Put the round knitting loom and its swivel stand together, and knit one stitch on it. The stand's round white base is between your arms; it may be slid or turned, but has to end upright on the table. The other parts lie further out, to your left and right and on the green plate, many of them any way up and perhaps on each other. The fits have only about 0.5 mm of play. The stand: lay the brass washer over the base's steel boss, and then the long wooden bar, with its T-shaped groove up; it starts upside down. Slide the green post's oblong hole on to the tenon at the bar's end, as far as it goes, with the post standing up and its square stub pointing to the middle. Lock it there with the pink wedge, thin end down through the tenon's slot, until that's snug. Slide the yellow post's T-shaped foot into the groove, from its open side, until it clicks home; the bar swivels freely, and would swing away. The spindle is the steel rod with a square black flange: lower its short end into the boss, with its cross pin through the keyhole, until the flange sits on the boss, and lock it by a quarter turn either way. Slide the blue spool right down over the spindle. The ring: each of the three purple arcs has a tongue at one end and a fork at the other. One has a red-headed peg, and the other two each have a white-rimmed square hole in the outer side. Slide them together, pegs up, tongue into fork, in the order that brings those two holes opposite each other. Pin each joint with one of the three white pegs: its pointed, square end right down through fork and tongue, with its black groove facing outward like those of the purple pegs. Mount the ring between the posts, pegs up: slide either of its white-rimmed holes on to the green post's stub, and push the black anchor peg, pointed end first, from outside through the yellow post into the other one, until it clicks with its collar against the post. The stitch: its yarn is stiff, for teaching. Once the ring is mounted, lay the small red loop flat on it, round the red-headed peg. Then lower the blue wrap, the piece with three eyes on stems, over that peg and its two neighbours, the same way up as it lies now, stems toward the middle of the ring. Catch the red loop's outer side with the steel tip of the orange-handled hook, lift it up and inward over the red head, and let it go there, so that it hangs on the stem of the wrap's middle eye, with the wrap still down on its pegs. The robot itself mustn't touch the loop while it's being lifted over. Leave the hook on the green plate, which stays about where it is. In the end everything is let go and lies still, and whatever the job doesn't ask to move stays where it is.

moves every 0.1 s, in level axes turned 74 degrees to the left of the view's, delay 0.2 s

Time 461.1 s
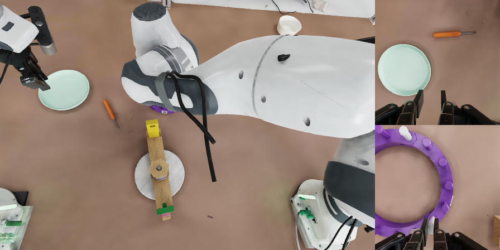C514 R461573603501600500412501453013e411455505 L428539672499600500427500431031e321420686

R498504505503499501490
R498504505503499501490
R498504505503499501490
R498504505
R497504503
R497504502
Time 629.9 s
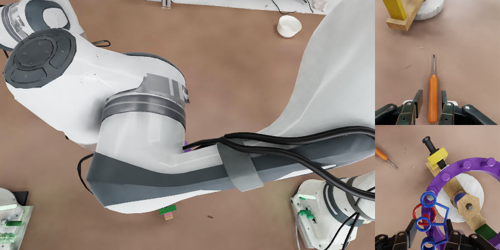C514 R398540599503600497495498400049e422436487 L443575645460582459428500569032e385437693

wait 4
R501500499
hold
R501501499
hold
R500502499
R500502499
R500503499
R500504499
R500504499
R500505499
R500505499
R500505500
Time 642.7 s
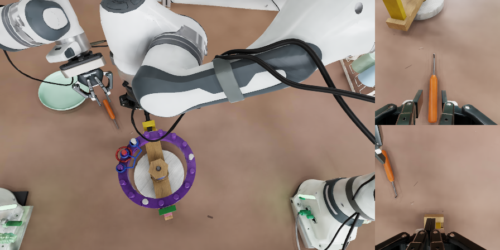C514 R437552601501600501554500416003e437440489 L443575645460582459428500569032e385437693

R502500505
R501500505
R500500505
R500500505
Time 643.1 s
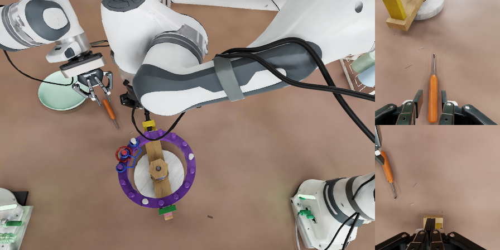C514 R438552601501600501553500415003e437440489 L443575645460582459428500569032e385437693

R499501504
R499503504
R498503503
R497503503
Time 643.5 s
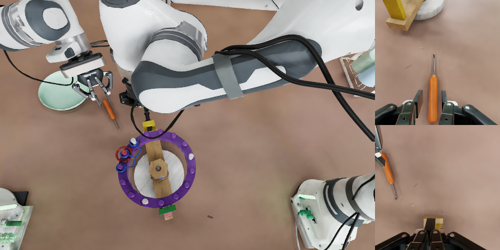C514 R439551602501600500553500415003e437441489 L443575645460582459428500569032e385437693

R497501501
R498500500
hold
hold
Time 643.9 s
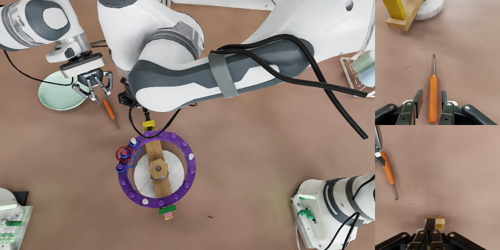C514 R438552603500600500553500415003e437442490 L443575645460582459428500569032e385437693

hold
R501499499
R501499499
R501499499
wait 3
L497508496
L494515493
L494516492
L492517491
L493515491
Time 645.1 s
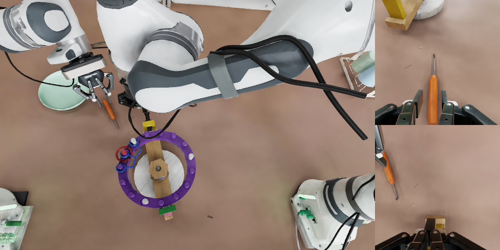C514 R438552603500600500552500415003e437442491 L443576644460582459428500569032e386437693

L494513492
L495511493
L495510493
L495509493
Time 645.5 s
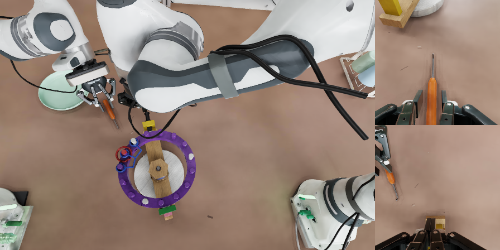C514 R438552603500600500552500415003e437442490 L440581642460582459428499569032e388439693

L496507494
L496507494
L496507494
L497506495
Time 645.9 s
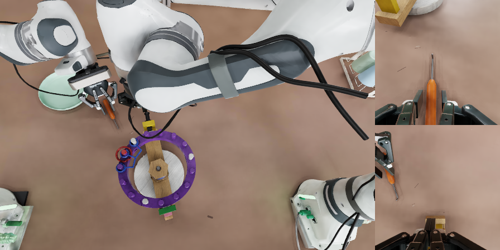C514 R438552603500600500552500415003e437442490 L439584641460582459428499569032e389440693

L498504495
L499502496
L499501496
L499501497
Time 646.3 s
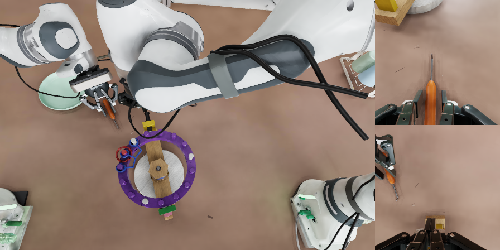C514 R438552603500600500552500415003e437442490 L438585641460582459428499569032e390441692

L499501497
L499501497
hold
hold
hold
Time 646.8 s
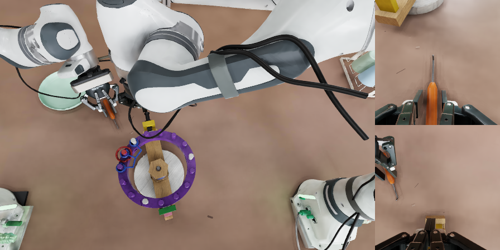C514 R438552603500600500552500415003e437442490 L438586640460582459428499569032e390441692

L501500503
L501500503
hold
hold
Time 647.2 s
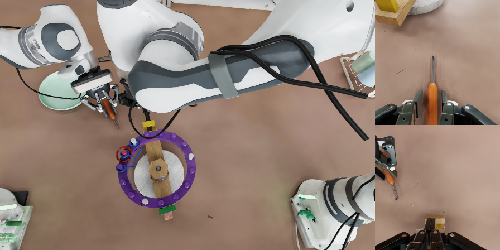C514 R438552602500600500552500415003e437442490 L438586639460582459427499569032e390441692

hold
hold
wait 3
L500498500500499500468
L500498500500499500468
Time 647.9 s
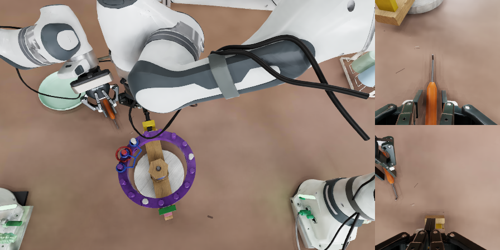C514 R438552602500600500552500415003e437442490 L438586640460582459428500569032e390441692

L500499500500500500469
L500499500500500500484
L500499501500500500484
L500499501500500500484
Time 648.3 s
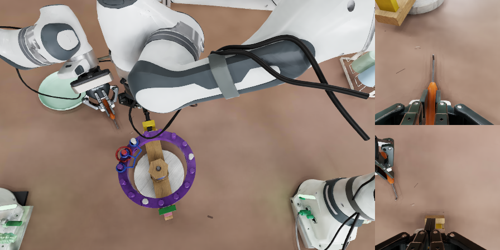C514 R438552602500600500552500415003e437441490 L438586640460582458427500569016e390441692

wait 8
R503484502 L500484500
R506468504 L500470500
R509445501502490498498 L520459497501499499490
R510428497504480495498 L539453494502497499490
R509428492506468493498 L560453490503494499490
R507435487508461491498 L572456487504493499490
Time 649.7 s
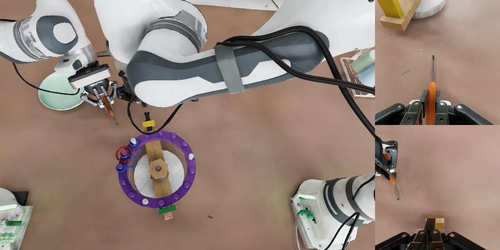C514 R440544603502600502556500417003e436439487 L441579640462582458428501569016e387438691

R506453482509457490498 L577463485506491498490
R506468481511455490498 L579469486508491498490
R506481480513454492498 L579473484511486497490
R506488480514454493498 L579476482514482496490
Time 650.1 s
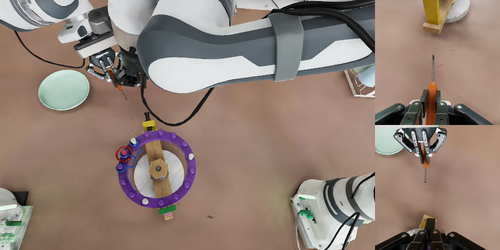C514 R442525603508599512579501439003e432431478 L459564636469584457423504564016e386437690

R507494480515455495498 L543480485518476494490
R506497480515455496498 L508484489521472492490
R504500482514460497498 L464491497520474493490
R503501487512468497498 L457495504516482495490
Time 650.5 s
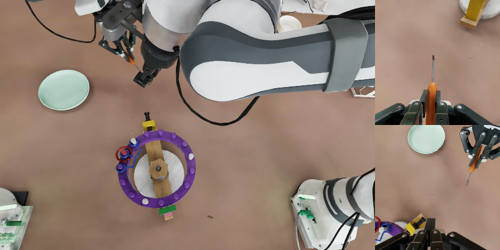C514 R443520599501595532599503487003e427424465 L481551630483591462412503547016e386438686

R502503490511469498498 L436495514515485495490
R499502494509476499498 L453498519512490496490
R499504495510473501498 L442500519511489496490
R498503497508478501498 L458502515509492497490
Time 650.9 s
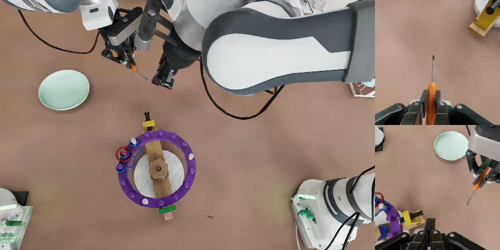C514 R445521594489590542598502522003e424422459 L470549627494596472405503531016e374430681

R499507495510471502498 L445502512509491497490
R498514493511464505498 L432500509510490497490
R498521491513457508498 L418499507510490496490
R500532493513454511498 L409497505510490496490
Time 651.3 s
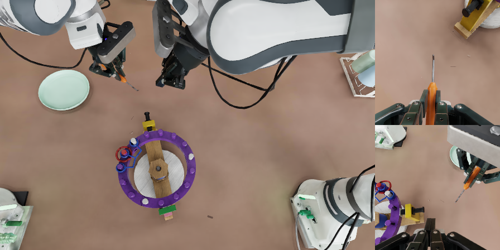C514 R446523592477586546589500545003e425422459 L456548630497597478403502523016e360424680

R501541497513453514498 L405495505510490495490
R501548504512456516498 L405493503508490495490
R500552510511459517498 L407493501507491495490
R501550513509467515498 L418493498506492495490
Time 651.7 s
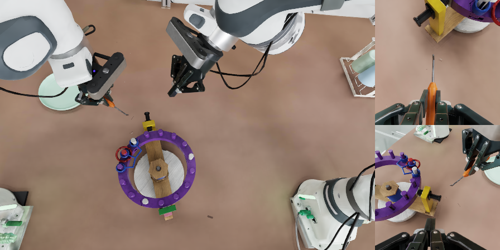C514 R446532584455580539565500576003e432424461 L433549630498599485401500517016e343420680

R502546513506474512498 L427493496505493495490
R502529513505483508498 L452493487504494496490
R502512512504489505498 L473493479502496497490e477506508
R502499510503493502498 L490495483501497499490e495501503
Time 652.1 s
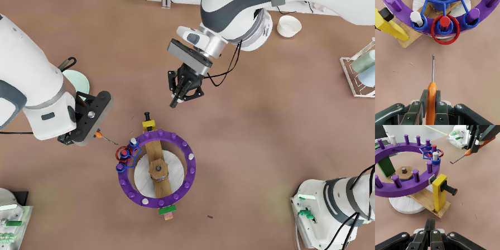C514 R446548582434570526537501593003e451435472 L407548628501600491401502511016e317421683

R501493507502494501498 L497497488
R501492506502494500498 L501499493
R500494505502495500498 L502499494
R500497505502496501498 L502499494
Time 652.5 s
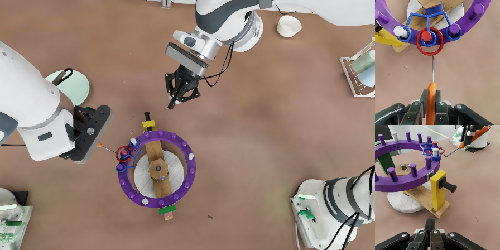C514 R446552584430567523532500595003e456439476 L400547624504600492401505509016e309423685

R499500504 L502499493
R499502503 L501499494
R500503502 L501500495
R500502501 L500502497
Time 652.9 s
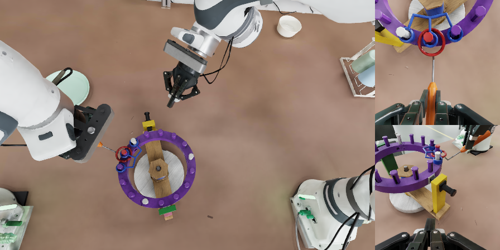C514 R446551585429567521528499596003e456440476 L401546624505600492400505508016e309423685

R501501500 L500503498
L500503500
R501498499
R500498499 L501500502
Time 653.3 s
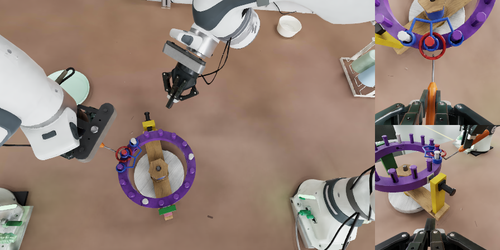C514 R446552585428566521528499596003e457441477 L400546622503600492400504507016e311423685

L502499502
L502499502
L502499502
L501499502
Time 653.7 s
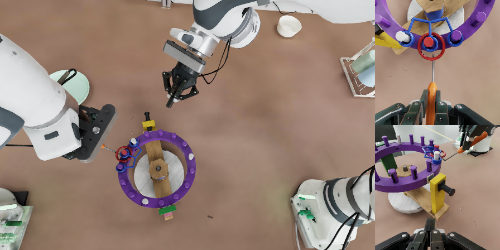C514 R446551585428566522528499596003e457441477 L400547622503600492400503507016e312423685

L501499501
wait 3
L501498500
L500496499500500501490
L500495499
L499494499
L498494500
L498495500
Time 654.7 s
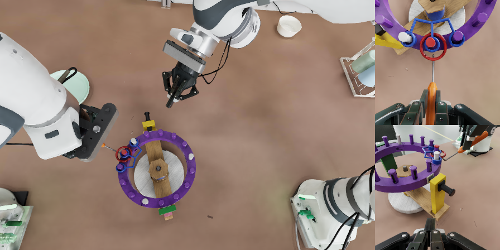C514 R446551585428566522528499596003e457441477 L401546622503600493400504507016e311423684

L498495501
L498494502
L498494502
L498494503
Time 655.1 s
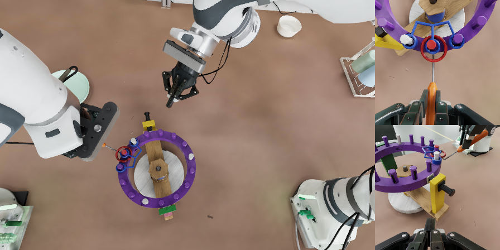C514 R446551585428566522528499596003e457441477 L401545621503600493400503508016e312423684

L497493503
L497493503
L497492504
L498491504
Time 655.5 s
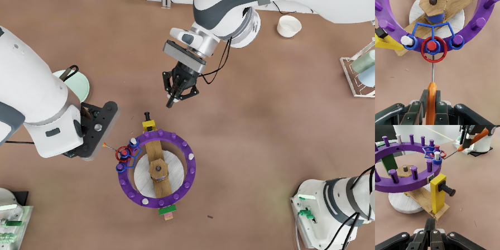C514 R446551585428566521527499596003e457441476 L401544621502600493400503508016e311423684

L498491505
L498490505
L497490505
L497490505
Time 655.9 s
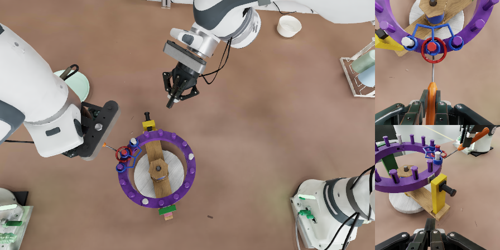C514 R446551585428566521527499596003e457441476 L401544621502600493400502508016e311423684

L497490505
L498489505
L498489505
L498489505
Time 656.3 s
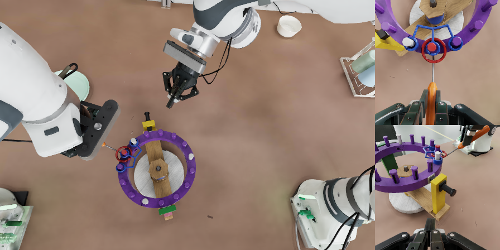C514 R446551585428566521527499596003e457441476 L401542621502600493400502508016e310423685

L498489505
L497489505
L497490505
L497491505
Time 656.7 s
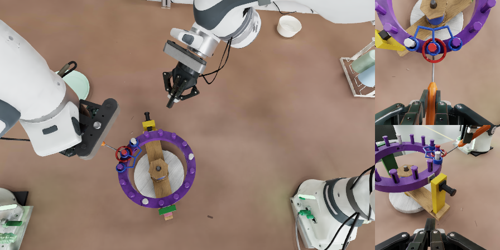C514 R446551585428566521528499596003e457441476 L401541621502600493400502508016e310423685

L497493505
L498493505
L498494504
L498496502
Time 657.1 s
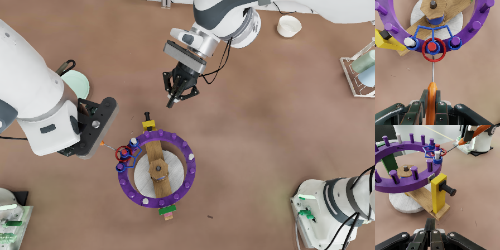C514 R446551585428566521528499596003e457441476 L401540621502600493400502507016e309423685

L497499500
L497501499
L497503500
L498503500
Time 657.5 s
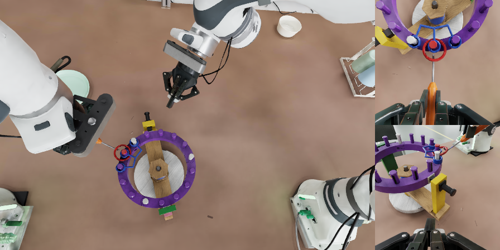C514 R446551585428566521528499596003e457441476 L401538622502600493400503507016e307424686

L499503501
L500502501
hold
hold
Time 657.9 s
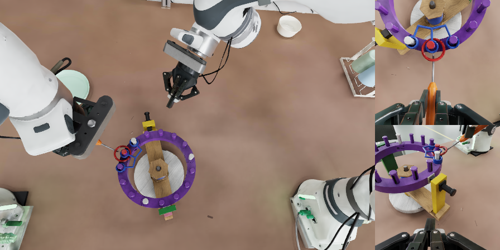C514 R446551585428566521528499596003e457441476 L400538622502600493400502507016e307424687

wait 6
L501497498501500501490
L501493497502500502490
L501490496503500502490
L501487495503500502490
L501487495504499502490
L501487495504498502490
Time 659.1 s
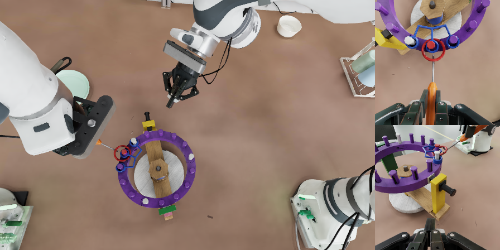C514 R446551585428566521528499596003e457441476 L400538622502600493400503508016e307424687

L501488495504498502490
L501489495504497502490
L501491494504497502490
L501491494504497502490
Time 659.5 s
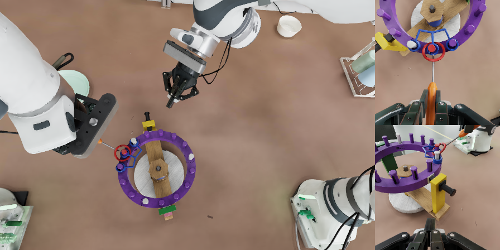C514 R446551585428566521528499596003e457441476 L401534620502600495401502510016e307424687

L500492493504497502490
L500492492504497502490
L500493491504497502490
L500493490505497502490
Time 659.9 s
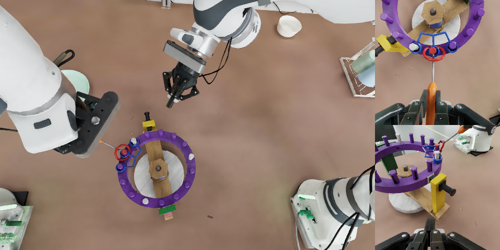C514 R446551585428566521528499596003e457441476 L401532619502600496400502510016e307424686

L500494489505497502490
L501495488505497502490
L501496487505497503490
L501498486505497503490
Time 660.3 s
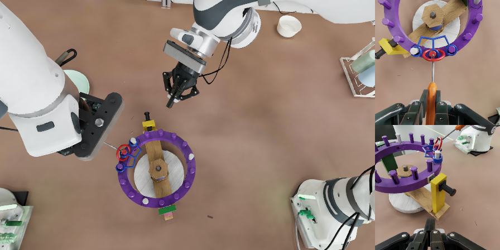C514 R446551585428566521528499596003e457441476 L400530617503600498401503510016e306424686

L502499485505497503490
L502500484505497503490
L502500483505497504490
L502501483505497504490
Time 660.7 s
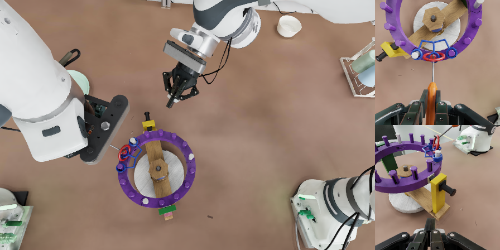C514 R446551585428566521528499596003e457441476 L400529615504600500401504509016e306424685

L502501483506497504490
L502501483506497504490
L501501482506497504490
L501500482506498504490
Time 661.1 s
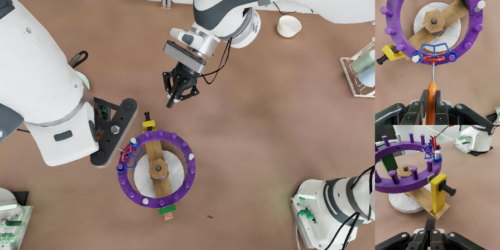C514 R446551585428566521528499596003e457441476 L400528612505600503401504509016e309424683

L501501485505498504490
L502501485505497504490
L502501485505497503490
L502501487504497503490
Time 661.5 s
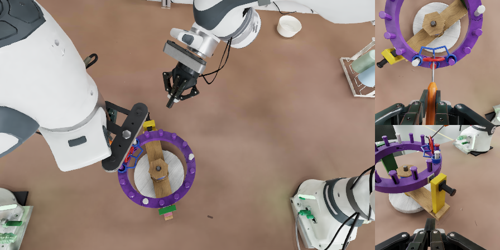C514 R446551585428566521528499596003e457441476 L399527609504600507401504510016e312423681

L501500486505497503490
L501500486506497503490
L501500487505497503490
L501501488503497504490
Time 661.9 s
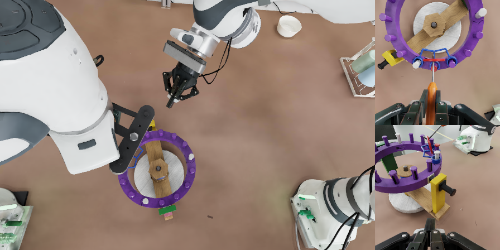C514 R446551585428566521528499596003e457441476 L400527608505599510401504510016e313422680

L501502490502497504490
L502502492502497504490
L501502493502497503490
L501502492502498503490
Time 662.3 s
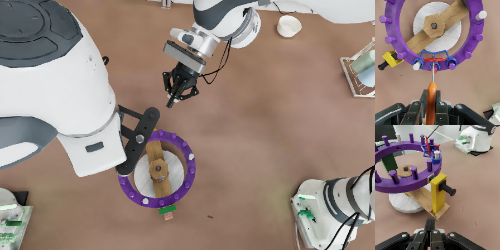C514 R446551585428566521528499596003e457441476 L400527606505599512401504509016e315422679

L501502492502498503490
L501502494501499503490
L500502496
hold
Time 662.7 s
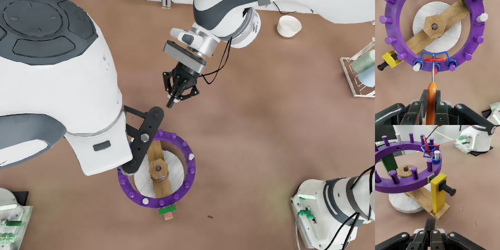C514 R446551585428566521528499596003e457441476 L400527605503599514400502508016e318422678

hold
L499499502
L499498503
L499498502
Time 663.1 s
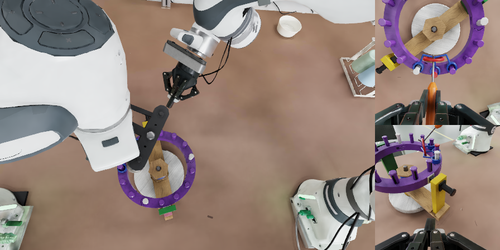C514 R446551585428566521528499596003e457441476 L400528604500599514400499507016e321421677

L499498502
L499498502
L499498502
L499498503
L499498503
L499497502505500498490
L499497501509501498490
L499497497513500498490
L500497492514500499490
L502500488515499501490
